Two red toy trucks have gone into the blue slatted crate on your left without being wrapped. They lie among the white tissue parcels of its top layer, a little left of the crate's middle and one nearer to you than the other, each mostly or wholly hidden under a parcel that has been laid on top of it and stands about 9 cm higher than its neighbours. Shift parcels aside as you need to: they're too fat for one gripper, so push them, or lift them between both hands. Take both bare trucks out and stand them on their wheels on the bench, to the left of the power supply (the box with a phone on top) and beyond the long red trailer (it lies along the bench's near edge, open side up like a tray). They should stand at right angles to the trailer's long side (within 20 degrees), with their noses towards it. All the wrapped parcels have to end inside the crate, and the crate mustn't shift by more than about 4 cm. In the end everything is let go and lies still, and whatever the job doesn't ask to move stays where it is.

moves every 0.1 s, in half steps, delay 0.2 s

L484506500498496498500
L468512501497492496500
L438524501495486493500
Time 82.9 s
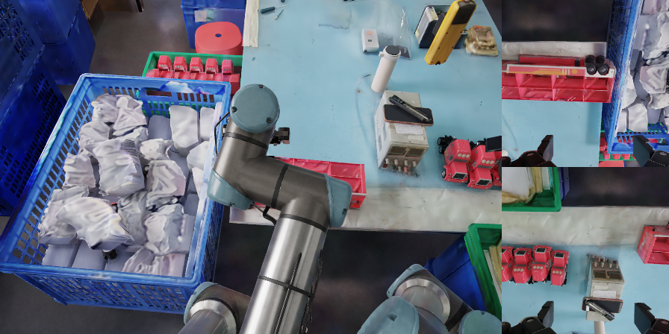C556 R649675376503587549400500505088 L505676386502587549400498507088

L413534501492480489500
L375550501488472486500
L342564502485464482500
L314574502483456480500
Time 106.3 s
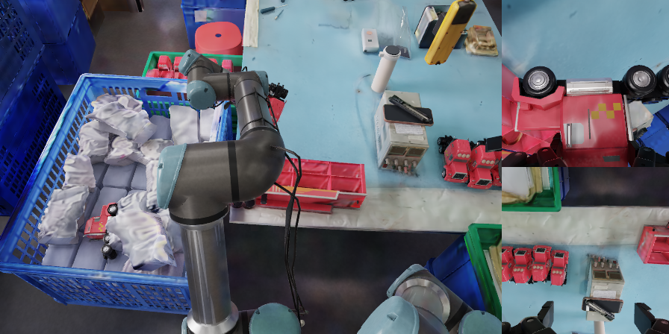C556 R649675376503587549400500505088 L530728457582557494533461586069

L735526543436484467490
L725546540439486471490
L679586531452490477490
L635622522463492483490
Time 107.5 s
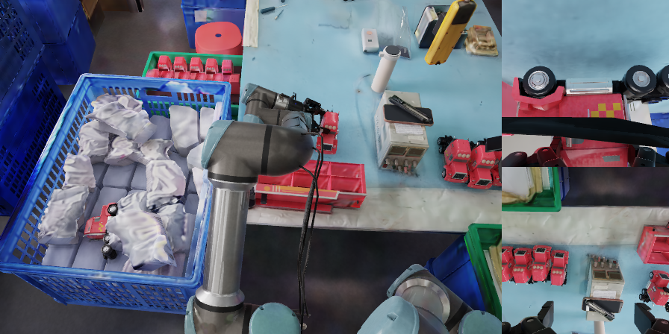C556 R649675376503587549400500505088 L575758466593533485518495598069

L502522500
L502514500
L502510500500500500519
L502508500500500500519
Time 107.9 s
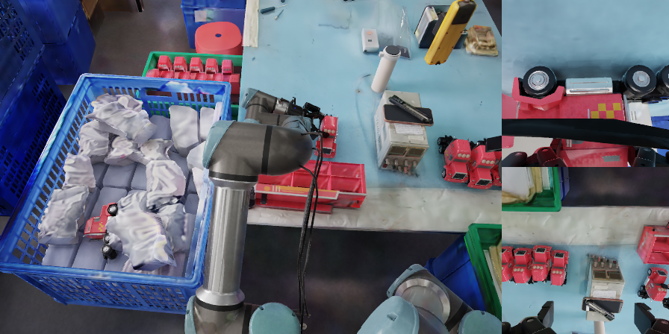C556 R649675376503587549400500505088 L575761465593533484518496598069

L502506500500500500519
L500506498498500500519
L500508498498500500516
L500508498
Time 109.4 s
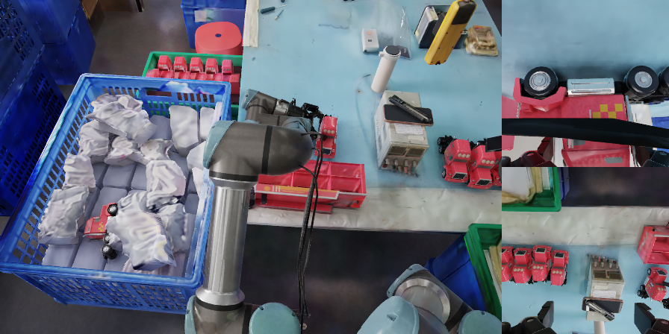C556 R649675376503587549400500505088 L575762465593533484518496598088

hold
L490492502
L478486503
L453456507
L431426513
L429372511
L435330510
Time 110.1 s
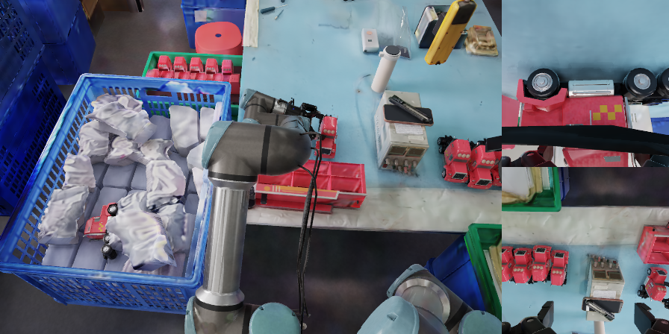C556 R649675376503587549400500505088 L571759466593533484518497598088

L410322492516504502500
L385326475531510503500
L345374453552518506500
L314420437566524508500
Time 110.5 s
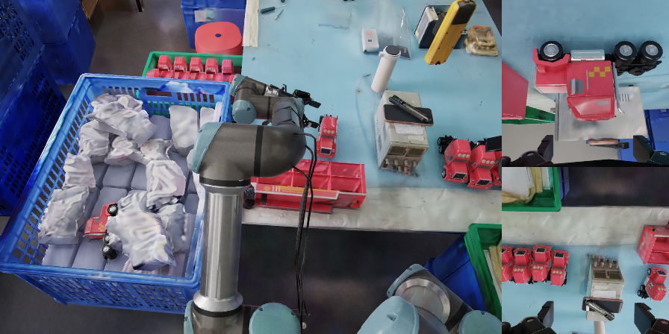C556 R649675376503587549400500505088 L561740466593534484520492598088

L292460425576530511500
L281484418581534512500
L274500413583538514500
L272506412583540514500
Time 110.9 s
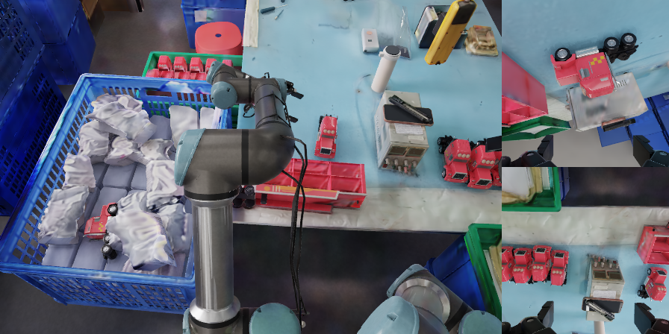C556 R649675376503587549400500505088 L540733460590541486529468590088

L272508410581542514500
L270510410581544514500
L270510410579546514500
L270510410579548514500
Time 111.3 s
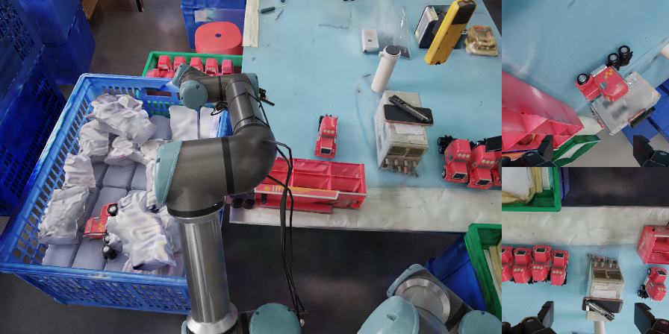C556 R649675376503587549400500505088 L509734448584552487547440565088

L270510410577550514500
L270508412577552514500
L270508412575554517500
L270508412573556517500
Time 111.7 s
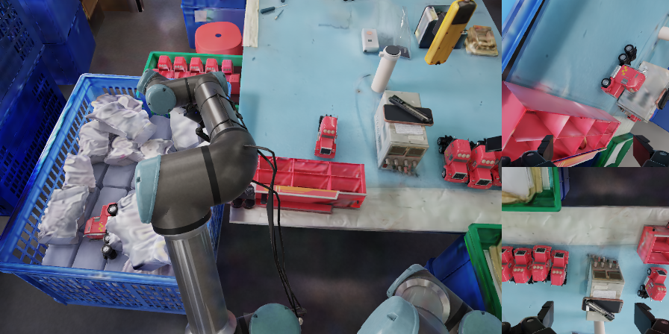C556 R649675376503587549400500505088 L482736438579561489561427532088

L270510412571558517500
L270510412571560517500
L270514412568562518500
L268514412568564518500
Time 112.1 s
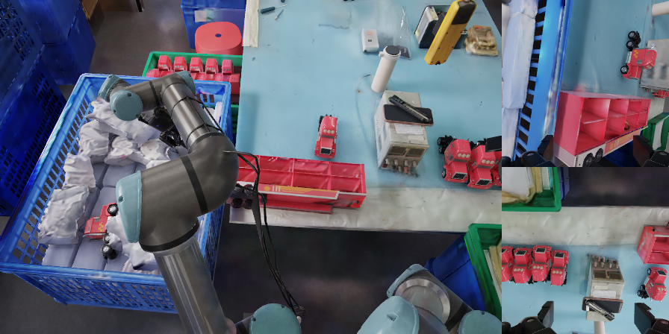C556 R649675376503587549400500505088 L454737428572569491569428494088

L268514412566564518500
L268514412564566519500
L268514412562568521500
L268514412560568521500
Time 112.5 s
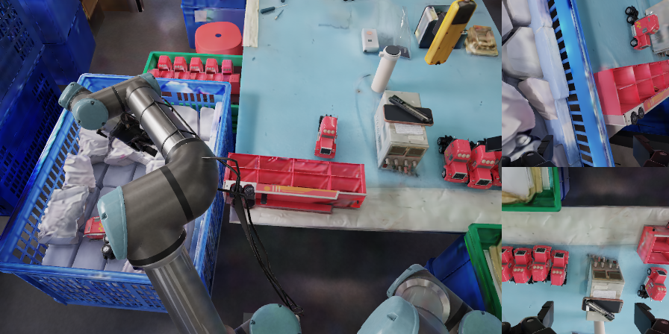C556 R649675376503587549400500505088 L430739419565576493568438461088

L270516412558570521500
L270518412556572522500
L272532414554574522500
L275546415552576524500
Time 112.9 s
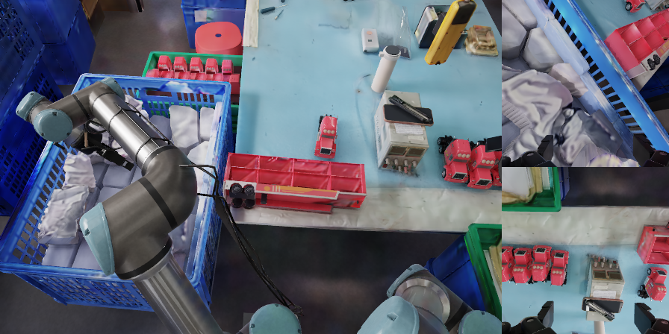C556 R649675376503587549400500505088 L402740409557582496556458429088

L285574418550578525500
L294598420548580525500
L311628428544576524500
L328652435540574524500
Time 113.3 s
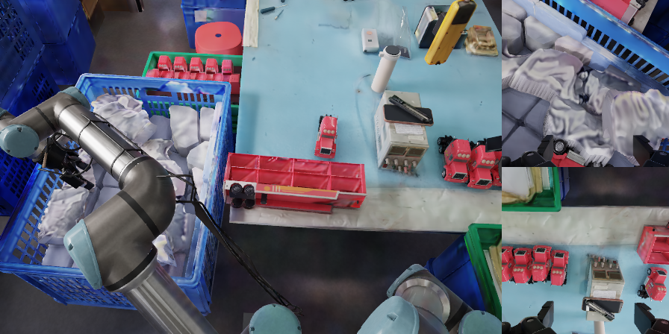C556 R649675376503587549400500505088 L376747400547588498533480408088

L371664451529556518500
L410668465520540513500
L446642478511524508500
L474616486507512503500
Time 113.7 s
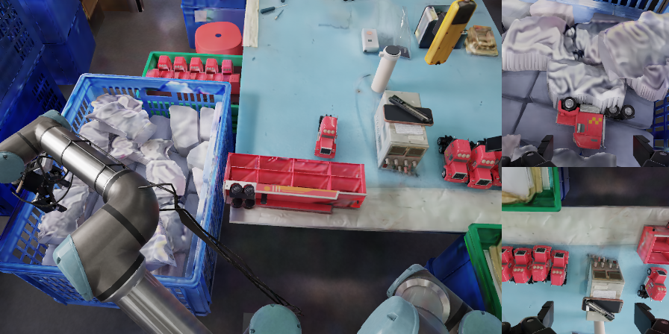C556 R649675376503587549400500505088 L357765393539592500507497400088

L489578492502506502500
L495548495
L497526496
L499514496
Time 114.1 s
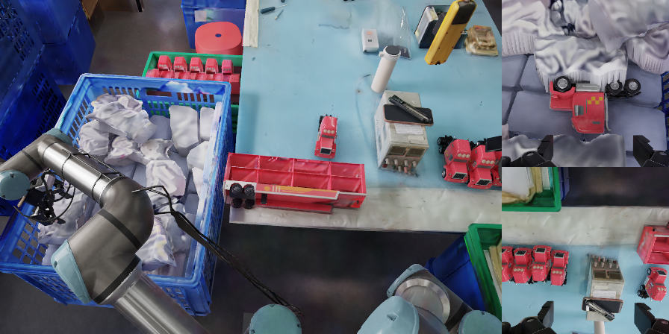C556 R649675376503587549400500505088 L354778391538593501502500400088

L499508496
L500506498
L500504498
L500504498
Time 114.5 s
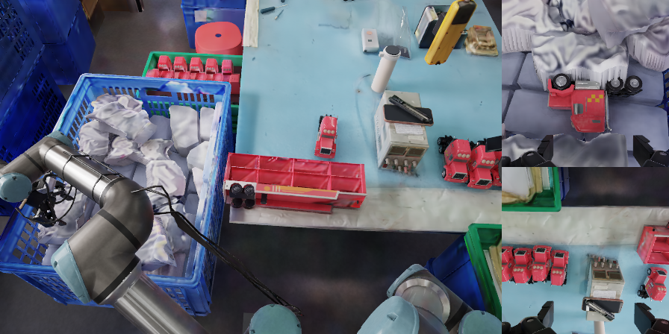C556 R649675376503587549400500505088 L353779391538593500501500400088

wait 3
L504510497
L508520499
L520548499502500502500
L530574499
L541596502503502504500
L547610503
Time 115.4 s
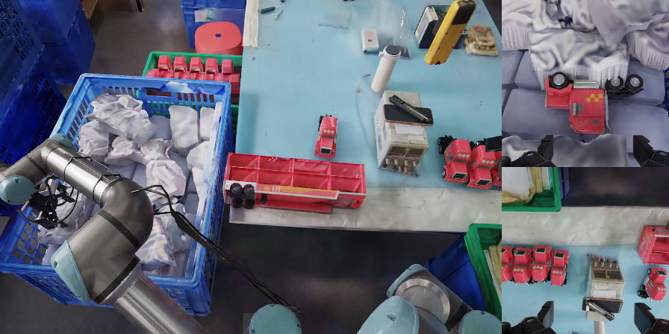C556 R649675376503587549400500505088 L355785391537593500501500400088

L547610503
L545606503
L539592504
L535582503
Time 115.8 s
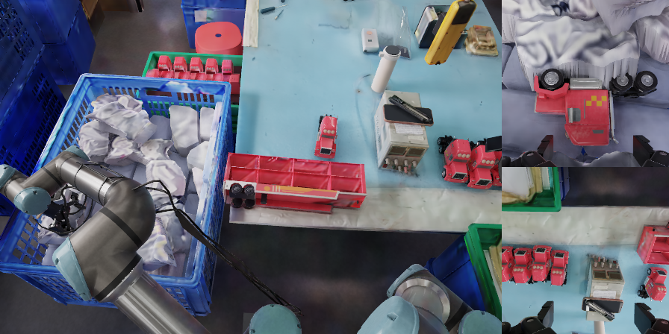C556 R649675376503587549400500505088 L360797391536593501501501400088

L531568503
L525556502
L519538503
L512524502
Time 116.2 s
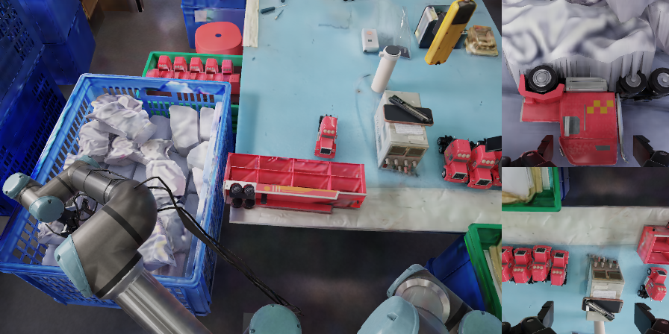C556 R649675376503587549400500505088 L364807391536593501501501400088

L507514503
L504506501
L502502502
hold
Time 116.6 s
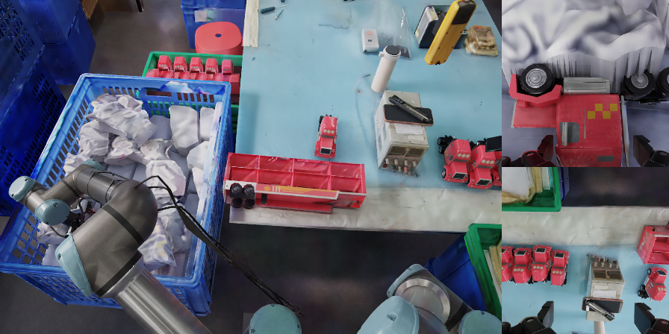C556 R649675376503587549400500505088 L365809391536593501501501400088

hold
hold
L500498502500500500460
L500498502500500500460
L500498500500500500460
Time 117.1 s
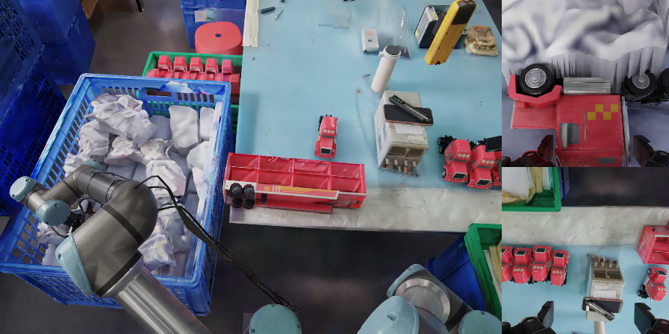C556 R649675376503587549400500505088 L365809391536593501501501400088

hold
L498496500500500500460
L498496500500500500460
L496486501500500500460
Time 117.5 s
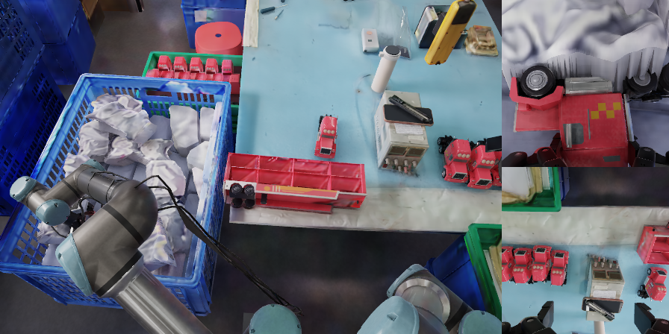C556 R649675376503587549400500505088 L365809391536593501501501400069

L494474501500500500460
L488444500
L482414501
L478384499
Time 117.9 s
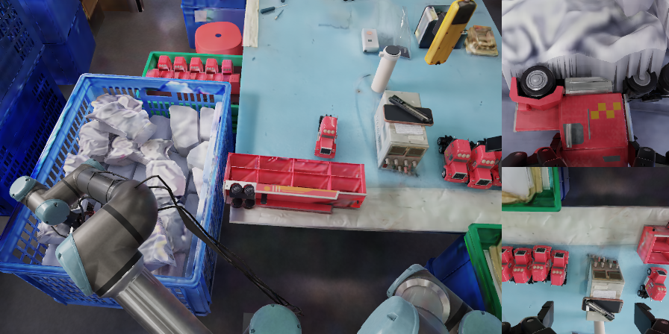C556 R649675376503587549400500505088 L366808391537593500501500400069

L473364498
L477342497
L479326497
L489308496
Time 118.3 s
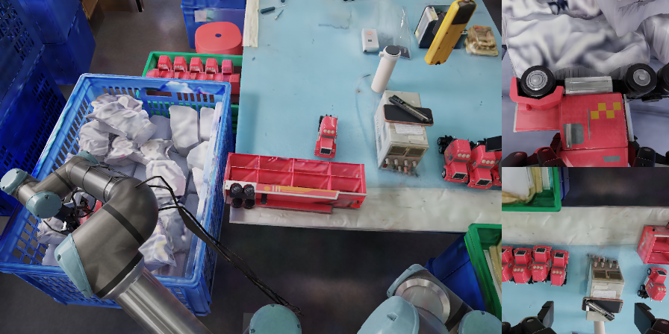C556 R649675376503587549400500505088 L363795391537593501501500400069

L497296494
L503304495
L507318495
L505354495
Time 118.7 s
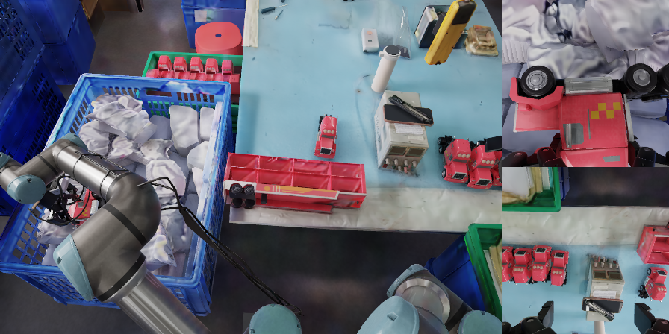C556 R649675376503587549400500505088 L363770391537593501501500400069

L505386495
L504424497
L502452498
L500472500
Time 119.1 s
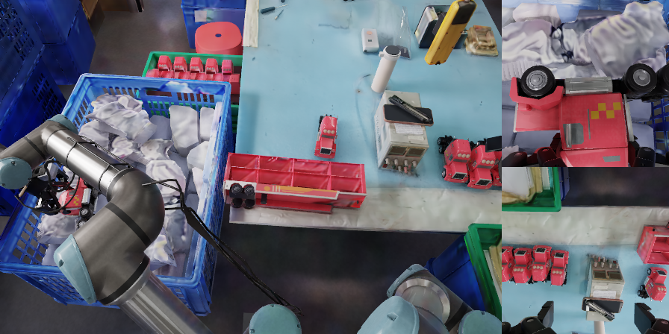C556 R649675376503587549400500505088 L363756390537593501501500400069

L498482500
L498488500
L498494500
L498496500
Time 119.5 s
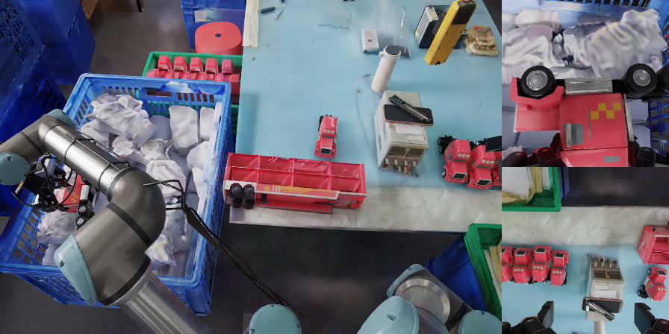C556 R649675376503587549400500505088 L364754390537593501501500400069

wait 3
L505488503498494500490
L513478506496490499490
L537448517489476494490
L559422525484464488490
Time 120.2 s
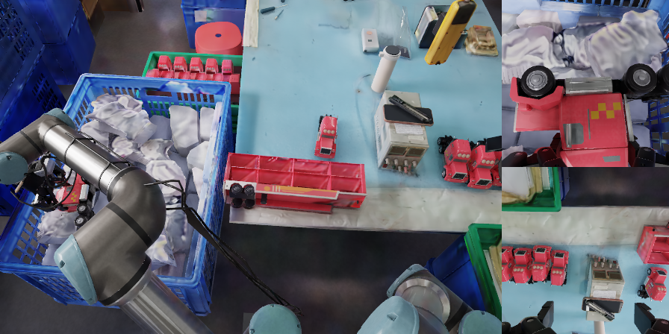C556 R649675376503587549400500505088 L364753391537593501503500400069

L589388539473448482490
L612362548466436479490
L643358559456426476490
L664360568449418473490
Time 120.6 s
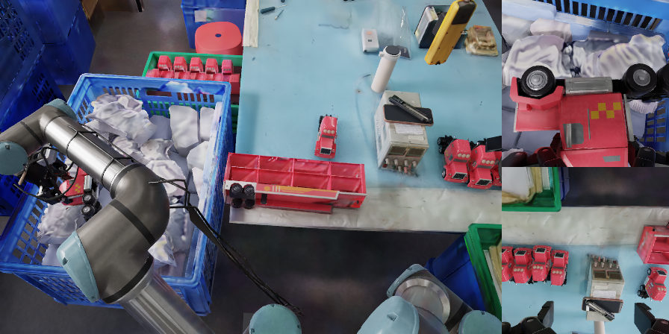C556 R649675376503587549400500505088 L373741395543590499521489403069

L686388577445416474490
L701416583441416473490
L712448587439418475490
L720474588438422475490
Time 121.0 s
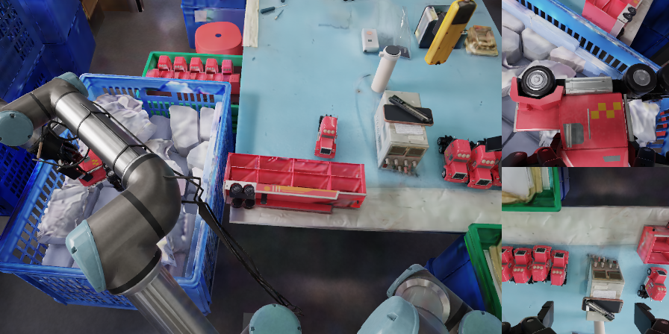C556 R649675376503587549400500505088 L394726404553585497550466420069

L722490589436424475490
L724500591436426475490
L724504591434428476490
L727506593432430478490
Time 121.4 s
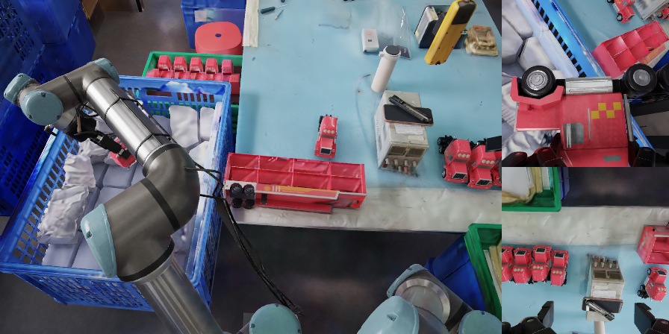C556 R649675376503587549400500505088 L421724415563578494566443452069

L726506591428434479490
L726506591426436479490
L726506591424438479490
L726506591422440480490
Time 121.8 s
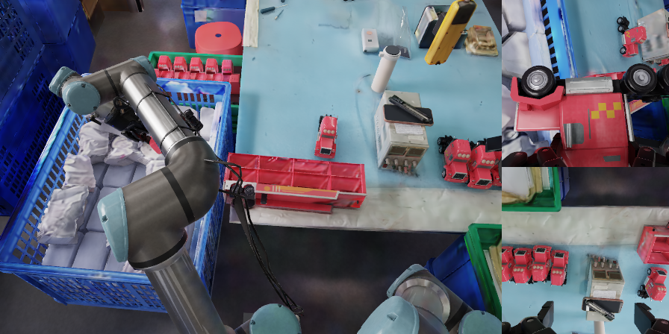C556 R649675376503587549400500505088 L444724425571570492569429485069

L725508593420442480490
L725508593420444480490
L725508593418446482490
L725510593416448482490
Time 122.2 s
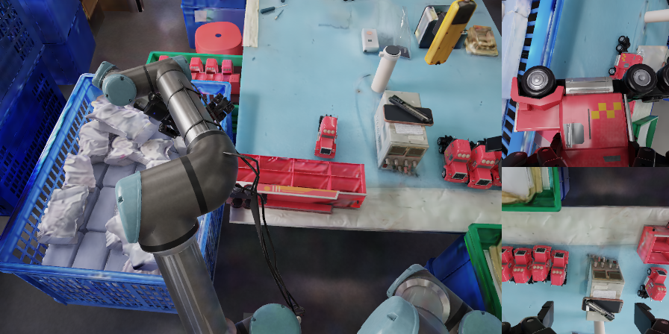C556 R649675376503587549400500505088 L471724436578561490561425526069

L724512591412450483490
L726512591412452483490
L726512591410456483490
L726512591408458484490
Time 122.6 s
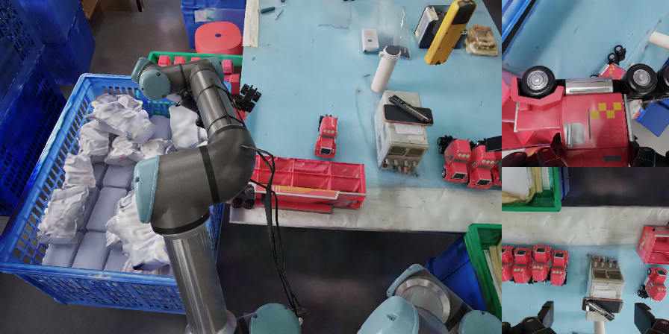C556 R649675376503587549400500505088 L498725447585551488547437562069

L724514591408462484490
L722516591408464484490
L703544584417468484490
L684572577423474487490
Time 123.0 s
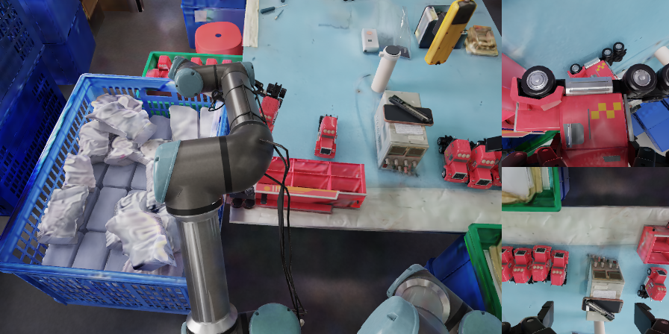C556 R649675376503587549400500505088 L525726458590541486530463588069

L636612556442480491490
L595642538458488492490
L558660521475492496490
L532670509486496498490
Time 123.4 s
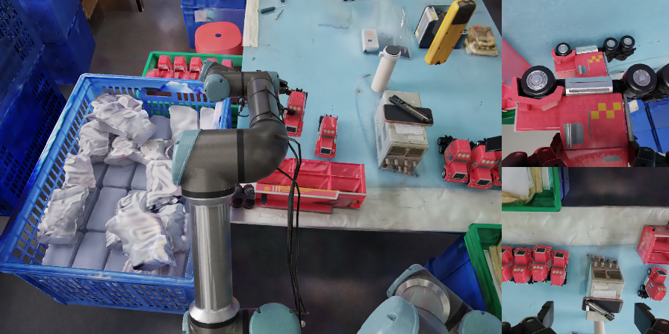C556 R649675376503587549400500505088 L547737468594531485518490598069

L515650504492498499490
L506630499
L504600497
L502576498
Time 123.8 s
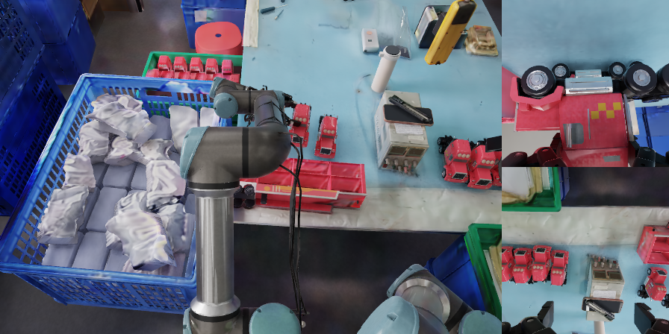C556 R649675376503587549400500505088 L549753469594530485517494598069

L502552498
L500534498
L500522498
L500514498
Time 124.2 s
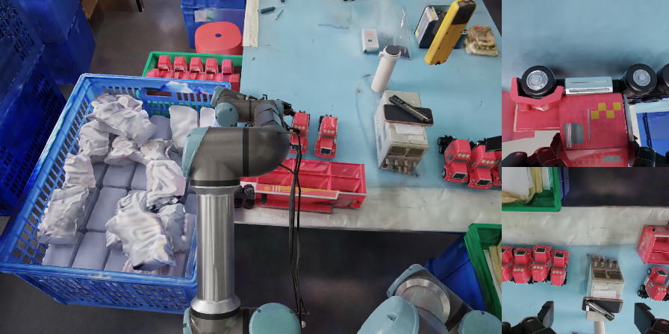C556 R649675376503587549400500505088 L550760469594530485517495598069

L500512498500500498519
L500510498500500498519
L500508498500500498519
L500506498500500500519
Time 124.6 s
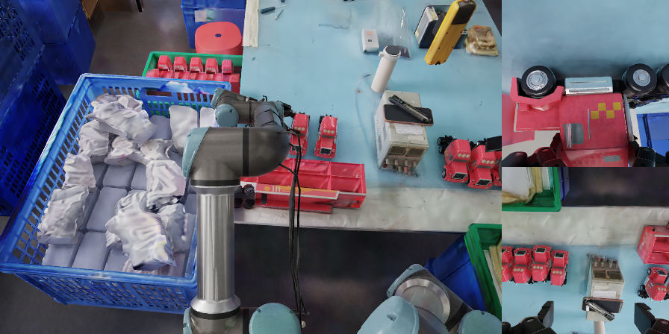C556 R649675376503587549400500505088 L550761469594530485517495598070

L500506498500500500516
L500506498
L500506498
L500506498
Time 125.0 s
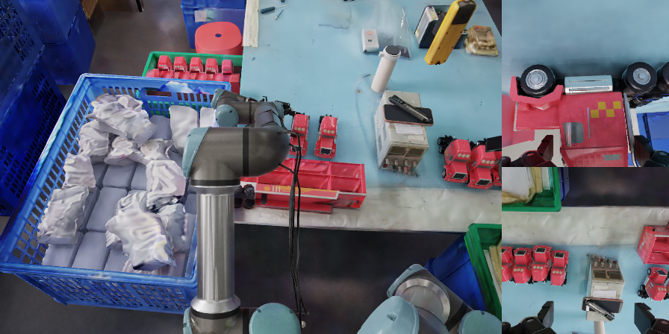C556 R649675376503587549400500505088 L550761469594530485517494598088

L500506498
L500506498
L500504498
hold
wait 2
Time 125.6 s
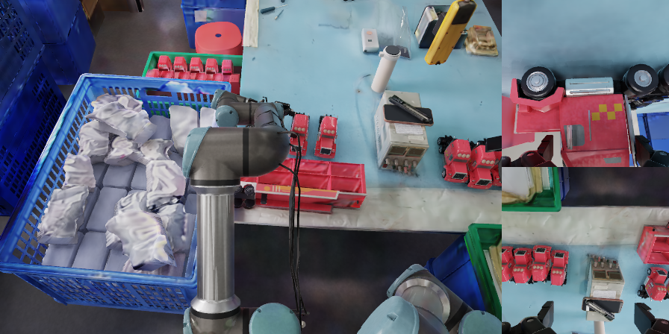C556 R649675376503587549400500505088 L550762468594530485517495598088

hold
L488492502
L476484504
L451456510
L429428515
L427394515
L435366512
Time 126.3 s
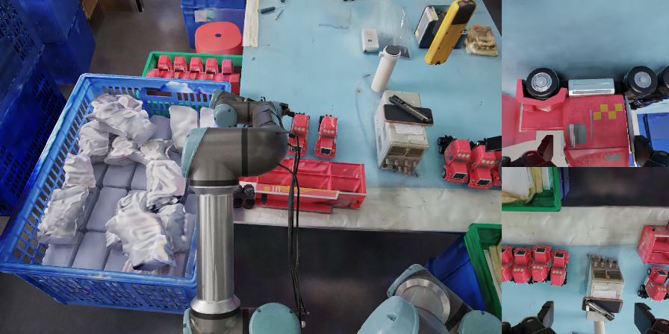C556 R649675376503587549400500505088 L545759469594530485517495598088

L451374510
L464390505
L478422503
L486448502
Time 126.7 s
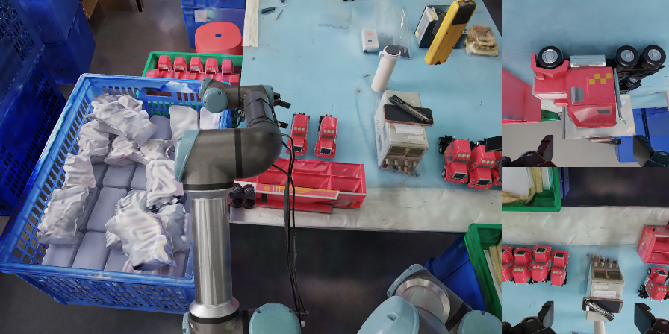C556 R649675376503587549400500505088 L539746470594530485517495598088

L492468503
L496480503
L498486502
L498488502
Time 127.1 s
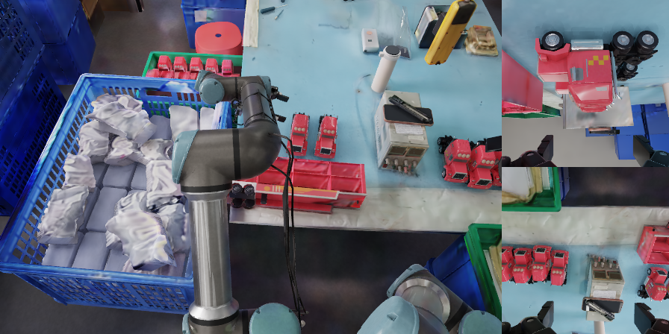C556 R649675376503587549400500505088 L537742470594530485517495598088

L498490502
L498490502
L498490502
L498492502
L498492500
L498494500
L500496500
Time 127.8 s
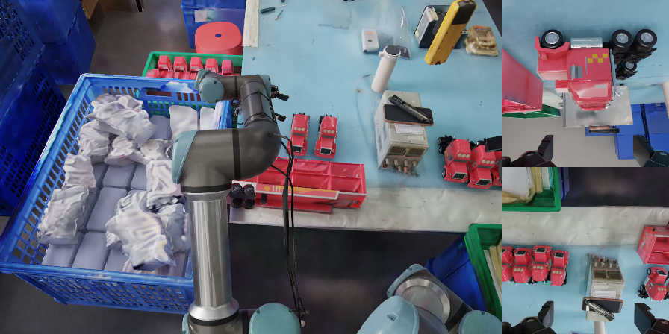C556 R649675376503587549400500505088 L537741470594530485517495598088

hold
hold
hold
hold
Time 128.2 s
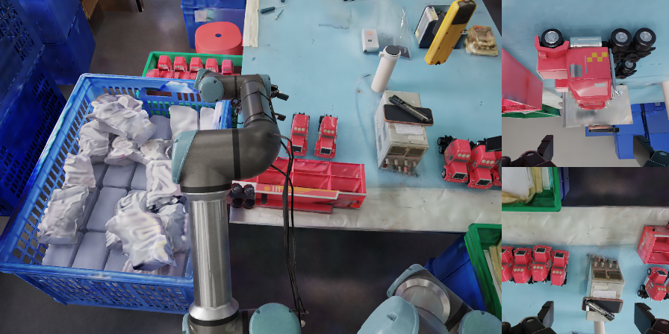C556 R649675376503587549400500505088 L537741470594530485517495598088

hold
hold
hold
hold
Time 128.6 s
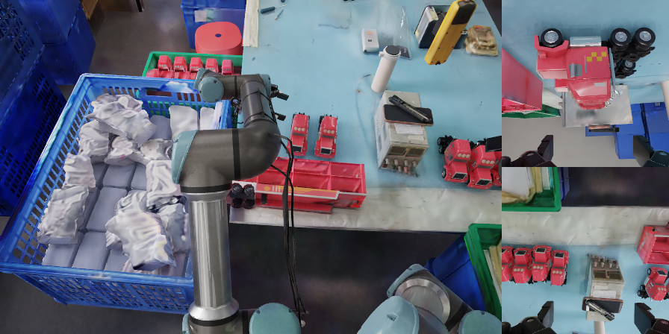C556 R649675376503587549400500505088 L537740470594530485517495598088

hold
hold
hold
hold
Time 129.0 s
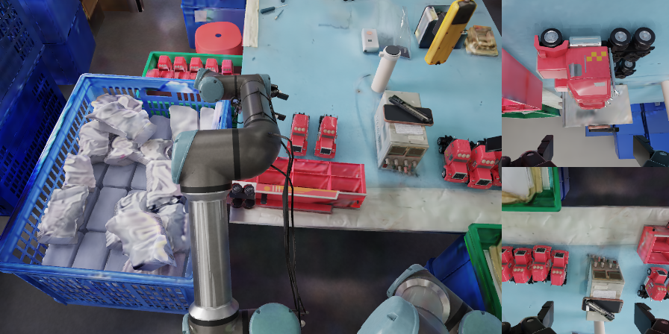C556 R649675376503587549400500505088 L537740470594530485517495598088

hold
hold
hold
hold
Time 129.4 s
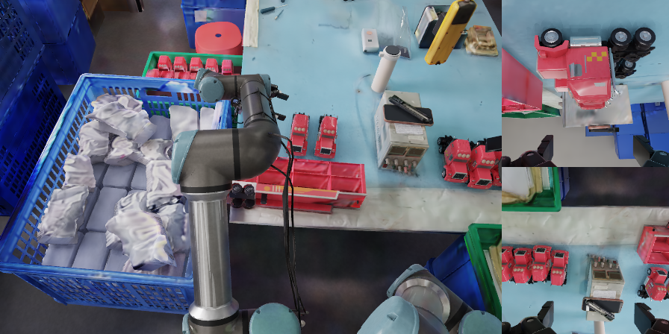C556 R649675376503587549400500505088 L537740470594530485517495598088

done
